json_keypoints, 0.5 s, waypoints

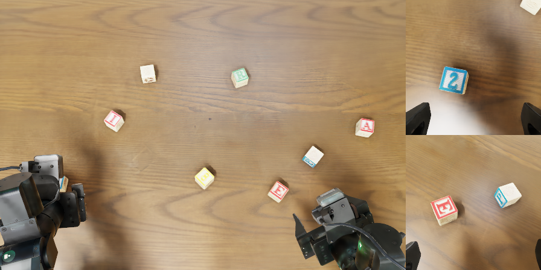R 181 -201 101, 77 25 -59, 42 -89 17, 89. L 215 290 89, 61 7 -79, 9 -100 -1, 71. Camera 37 20 914, 34 0 -94, 0 -100 0
{"right": {"points": [88.7, -231.4, 171.9, 157.4, -152.1, 91.9, 203.7, -249.5, 110.0]}, "left": {"points": [142.4, 282.1, 184.3, 219.1, 244.9, 88.4, 211.0, 335.2, 89.7]}}

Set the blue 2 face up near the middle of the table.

{"left": {"points": [192.6, 304.0, 201.6, 238.6, 263.2, 89.1, 238.3, 353.3, 92.5]}}
